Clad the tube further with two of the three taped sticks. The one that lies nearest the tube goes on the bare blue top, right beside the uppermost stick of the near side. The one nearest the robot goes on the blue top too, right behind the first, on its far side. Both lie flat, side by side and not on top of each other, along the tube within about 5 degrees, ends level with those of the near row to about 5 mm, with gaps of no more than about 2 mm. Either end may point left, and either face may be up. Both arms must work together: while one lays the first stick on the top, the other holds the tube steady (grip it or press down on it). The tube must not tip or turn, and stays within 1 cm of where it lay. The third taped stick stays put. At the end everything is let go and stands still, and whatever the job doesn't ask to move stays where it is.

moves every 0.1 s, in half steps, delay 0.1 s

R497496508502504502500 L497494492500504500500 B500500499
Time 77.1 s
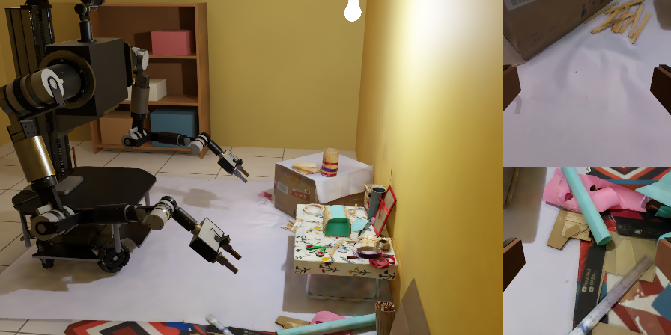C520 R488710587573568492489499401074e349672598 L496725819571570491488500401074e359675842 E500545

R492492517504508503500 L496488484500508500500
R484484536507514505500 L490480471502516500500
R478478549511522507500 L487470457502522502500
R472474566515528510500 L483462444502528502500
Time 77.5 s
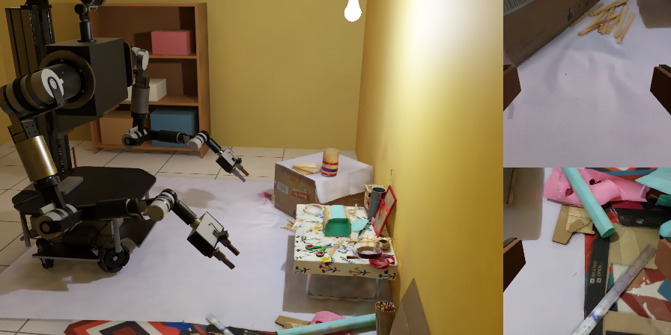C520 R485708592570571488480503402074e350672606 L494722813570570485479500402074e360674846 E500545

R468470581516532512500 L482454434502532500500
R465466593518536512500 L477452424502536502500
R460466602522540513500 L473450415502542502500
R459468606522542515500 L473448411502544502500
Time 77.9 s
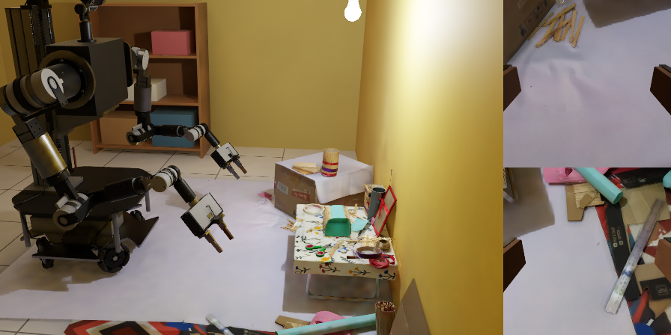C520 R476702610557580480454512412074e354670628 L489712797562572468454501411074e367671857 E500545

R455470612522542515500 L473448409504544501500
R456470614522542515500e528470567 L472450405502544500500
R455472612522542515500e532472546 L472452405502542500500
R457472606520542516500 L472452405504542501500
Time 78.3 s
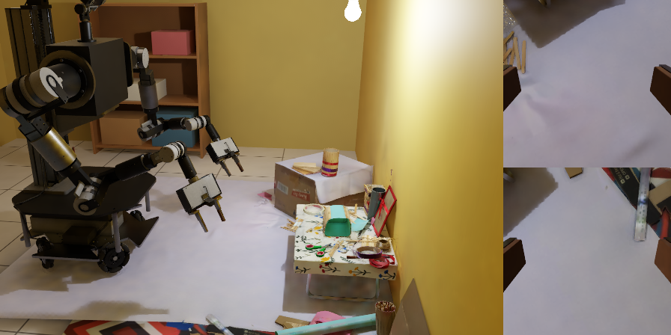C520 R466696633539590479426517435074e359663649 L482702777548573451427502432074e382666864 E500545

R457476608520542516500 L472452407502544502500e597466500
R455478610520542516500e527468541 L472454407502544502500e596462492
R457478606522540515500e536486500 L475458410502540500500
R463480593518536514500 L477460414502538500500
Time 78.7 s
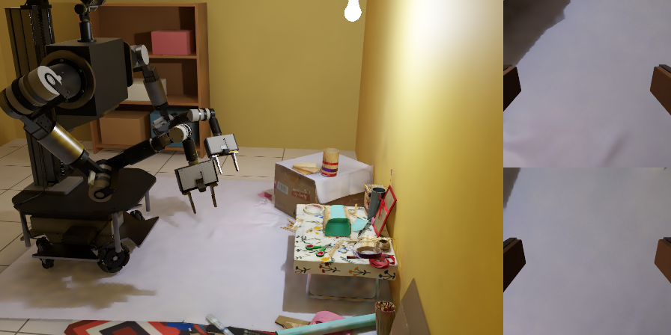C520 R455691657520597484407514466074e365656660 L475692756528575440409501459074e401660862 E500545

R464482589516536512500 L476464418502536502500
R468486582516532512500e531492490 L479466426502532500500
R470488572513528510500e529494486 L482468434502530500500
R477490557511524509500 L485476445500524500500
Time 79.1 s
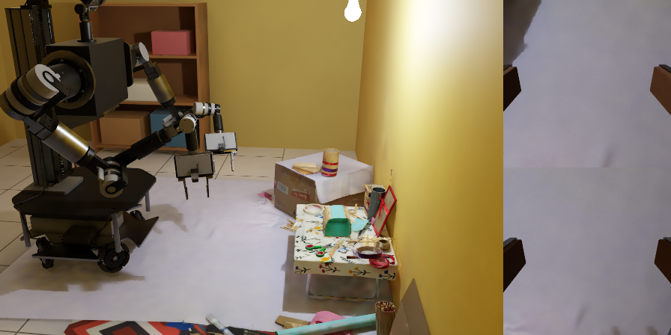C520 R446688676506600493400506494074e371653660 L469685739510576436401501485074e416654854 E500545

R480492549509520507500 L488480455500520500500
R485492538507514505500e513498490 L490486467502516500500
R489494528506510503500e515500488 L495488474500510500500
R496498515502506502500 L498492484500506500500
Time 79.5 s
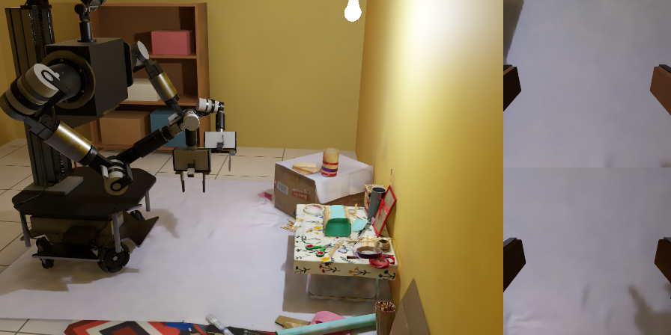C520 R442686686501600499400501508074e374652659 L466681730501576436400500499074e423650847 E500545

R497500506500502502500 L499496492
Re510504485 Le495508489
Re510504483 Le493508491
hold
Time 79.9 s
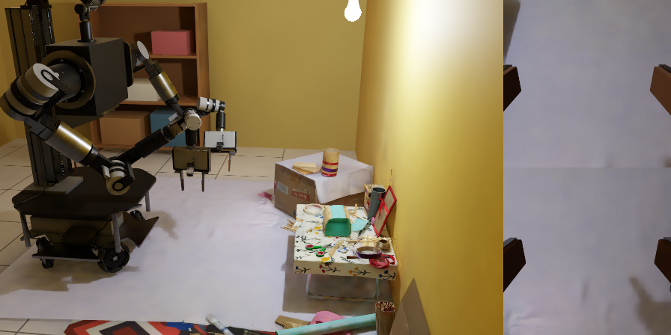C520 R441686688500600500400500510074e375652657 L466680728500577436400500501074e424649844 E500545

hold
hold
hold
hold
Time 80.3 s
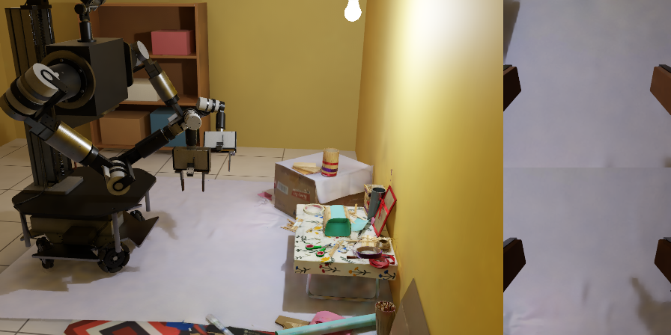C520 R442686688500600500400500510074e376652657 L466680728500577436400500501074e424650844 E500545

B505500500
B510500500
B515500500
B518500500
B520500500
B520500500
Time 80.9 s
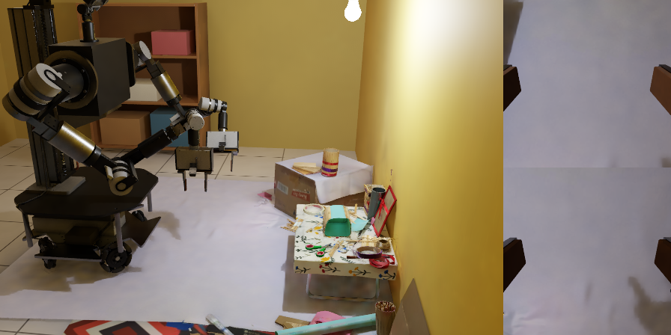C520 R445686687500600500400500510074e379652657 L469680728500577436400500501074e427650844 E500545

B520500500
B520500500
B520500500
B520500500
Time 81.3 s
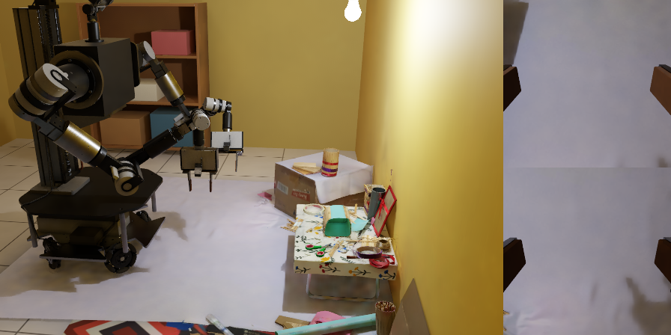C520 R450686687500600500400500510074e384653656 L474680727500577436400500501074e432650843 E500545

B520500500
B520500500
B520499500
B520499500
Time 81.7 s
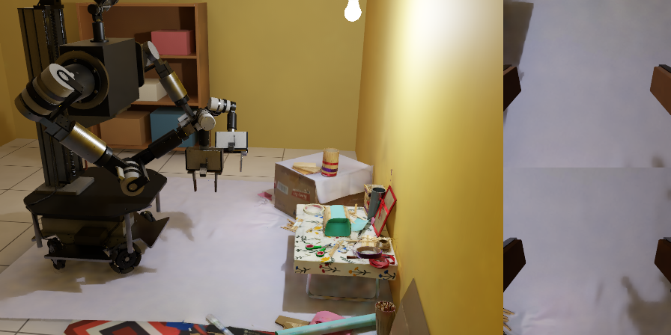C520 R455686686500600500400500510074e389652655 L479680726500577436400500501074e437650842 E500545

B520500500
B520500500
B520499500
B520499500
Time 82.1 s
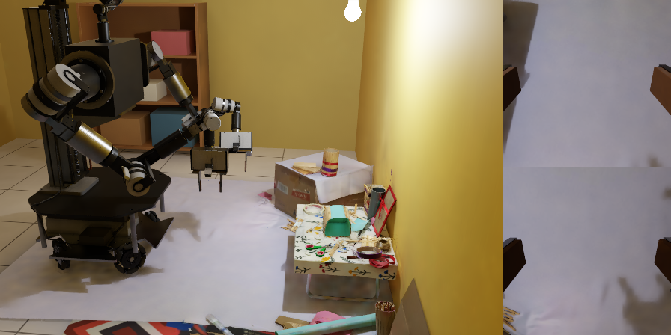C520 R460686686500600500400500510074e394652655 L484680726500577436400500501074e442650842 E500545

B520499500
B520499500
B520499500
B520499500
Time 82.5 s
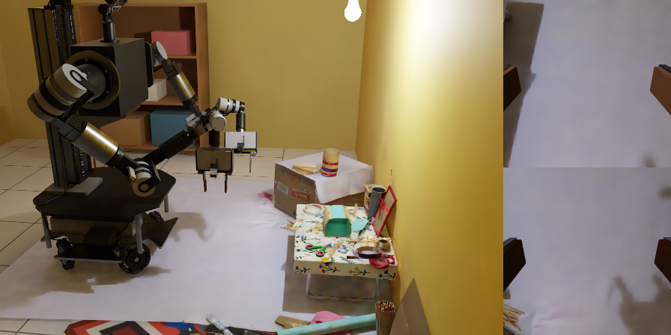C520 R465686685500600500400500510074e399652654 L489680725500577436400500501074e447650841 E500545

B520499500
B520499500
B520499500
B520499500
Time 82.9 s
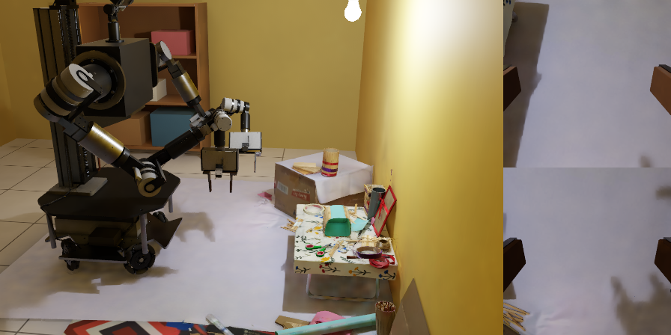C520 R470686684500600500400500510074e404652653 L494680725500577436400500501074e452650841 E500545

B520499500
B520499500
B520499500
B520499500
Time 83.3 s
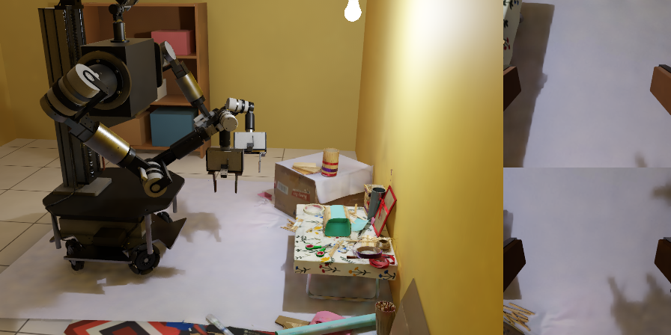C520 R475686684500600500400500510074e409652653 L499680724500577436400500501074e457650840 E500545

B520499500
B520499500
B520499500
B520499500
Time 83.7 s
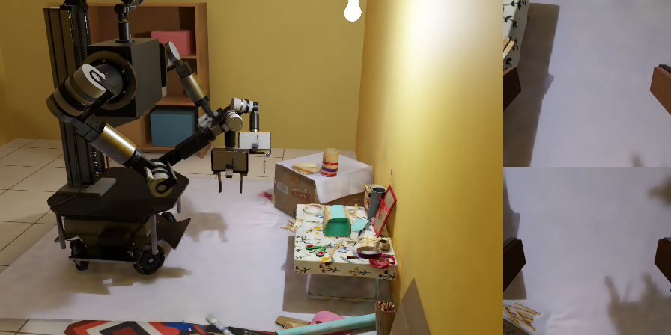C520 R480686683500600500400500510074e414652652 L504680723500577436400500501074e462650839 E500545

B520499500
B519499500
B519499500
B519499500
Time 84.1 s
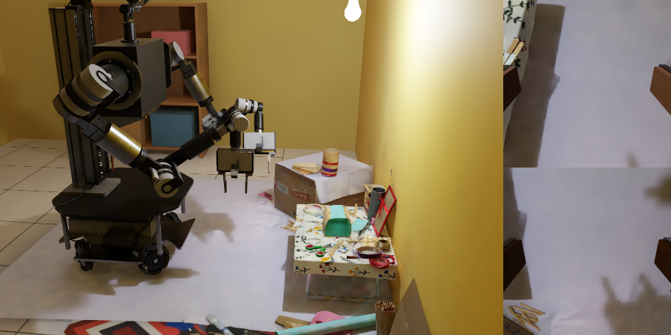C520 R485686682500600500400500510074e419652652 L509680723500577436400500501074e467650839 E500545

B520499500
B520499500
B520499500
B520499500
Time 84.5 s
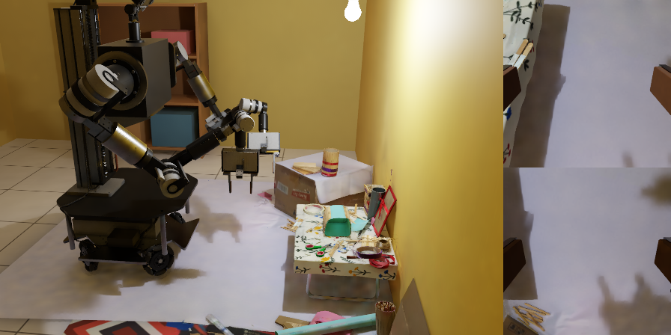C520 R490686682500600500400500510074e424652651 L514680722500577436400500501074e472650838 E500545

B520499500
B520499500
B520499500
B520499500
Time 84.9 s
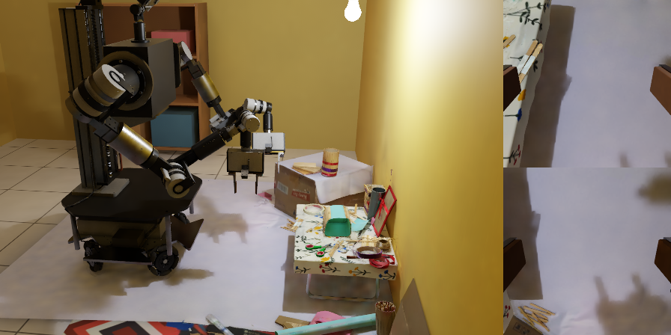C520 R494686681500600500400500510074e429652650 L519680722500577436400500501074e476650838 E500545

B520499500
B520499500
B520499500
B520499500
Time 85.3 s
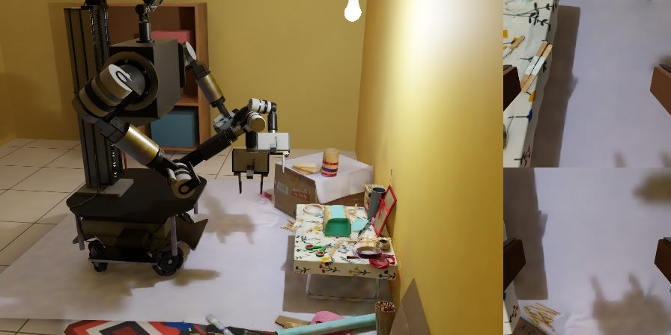C520 R499686681500600500400500510074e434652650 L524680721500577436400500501074e481650837 E500545

B520499500
B520499500
B520499500
B520499500
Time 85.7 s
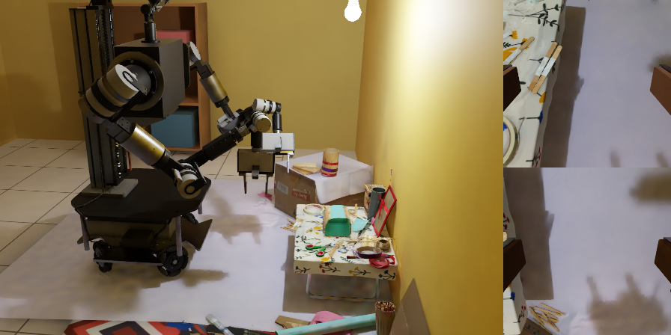C520 R504686680500600500400500510074e439652649 L529680720500577436400500501074e486650836 E500545

B520499500
B520499500
B520499500
B520499500
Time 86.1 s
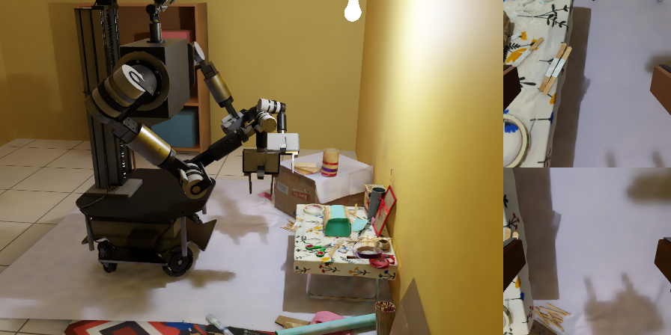C520 R509686679500600500400500510074e444652649 L534680720500577436400500501074e491650836 E500545

B520498500
B520498500
B520498500
B520499500
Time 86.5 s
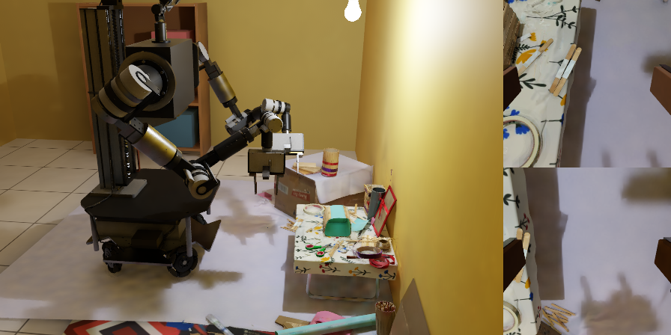C520 R514686679500600500400500510074e448652648 L539680719500577436400500501074e496650835 E500545

B520499500
B520499500
B520499500
B520499500
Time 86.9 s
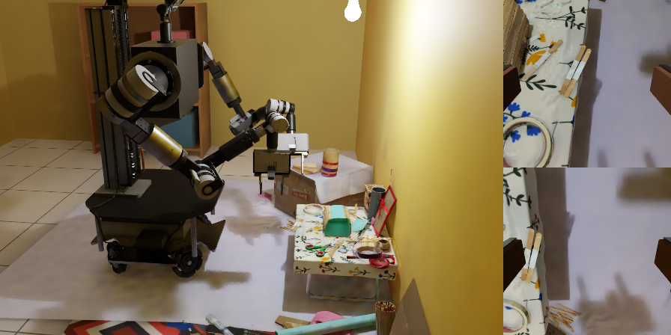C520 R519686678500600500400500510074e453652647 L544680718500577436400500501074e501650834 E500545

B520499500
B520499500
B520499500
B520499500
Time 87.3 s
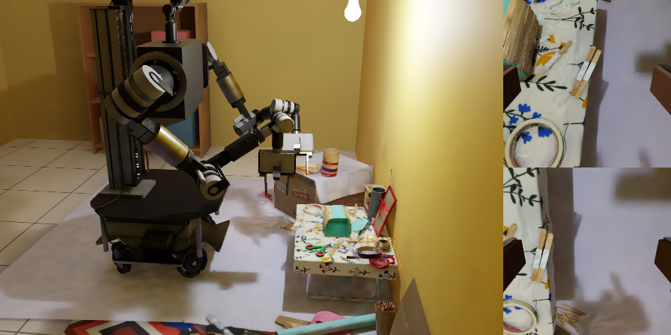C520 R524686677500600500400500510074e458652647 L549680718500577436400500501074e506650834 E500545

B520499500
B520499500
B520499500
B520499500
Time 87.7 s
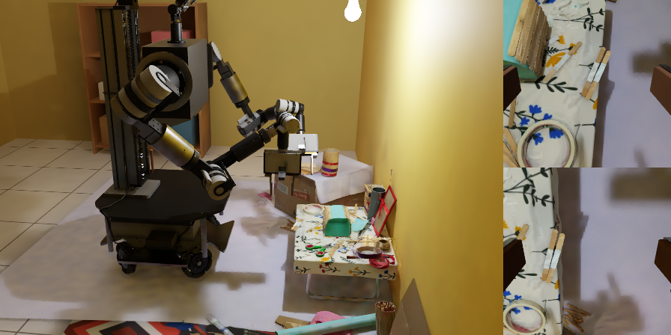C520 R529686677500600500400500510074e463652646 L554680717500577436400500501074e511650833 E500545

B520499500
B520499500
B520499500
B520499500
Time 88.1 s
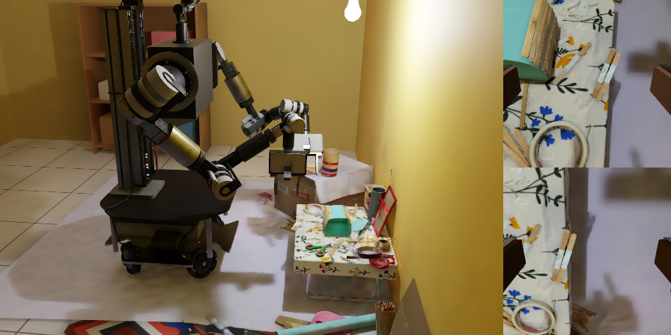C520 R534686676500600500400500510074e468652645 L559680717500577436400500501074e516650833 E500545

B520499500
B520499500
B520499500
B520499500
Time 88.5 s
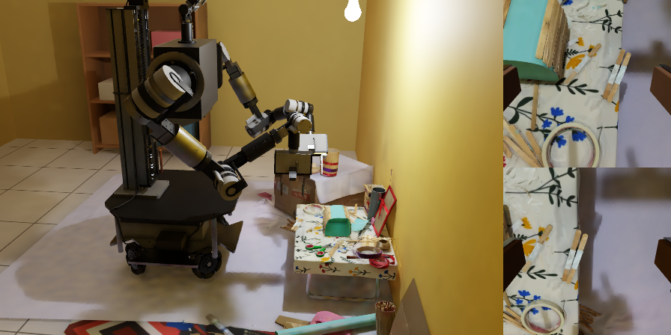C520 R539686676500600500400500510074e473652645 L564680716500577436400500501074e521650832 E500545

B520499500
B520499500
B520499500
B520499500
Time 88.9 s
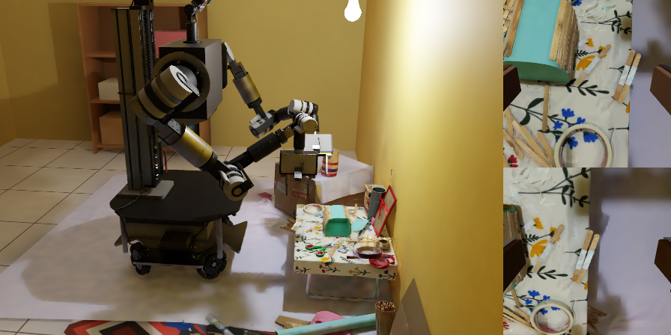C520 R544686675500600500400500510074e478652644 L569680715500577436400500501074e526650831 E500545

B520499500
B520499500
B520499500
B520499500
